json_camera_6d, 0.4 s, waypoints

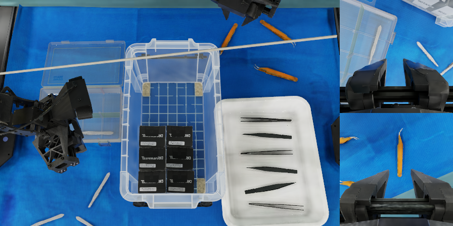R 158 -227 784, -8 45 89, -88 -45 15, 36. L -187 61 704, 41 32 85, 34 81 -47, 26. Camera 766, -1 -30 -95
{"right": {"position": [0.158, -0.227, 0.784], "rotation": [-0.466, 0.771, -0.434, -0.881, -0.448, 0.150], "gripper": 0.036}, "left": {"position": [-0.187, 0.061, 0.704], "rotation": [0.847, -0.481, -0.228, 0.335, 0.814, -0.474], "gripper": 0.026}}

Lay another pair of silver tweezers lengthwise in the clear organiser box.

{"right": {"position": [0.158, -0.227, 0.784], "rotation": [-0.465, 0.771, -0.435, -0.882, -0.447, 0.151], "gripper": 0.035}, "left": {"position": [-0.184, 0.119, 0.680], "rotation": [0.606, -0.758, -0.242, 0.680, 0.651, -0.337], "gripper": 0.027}}
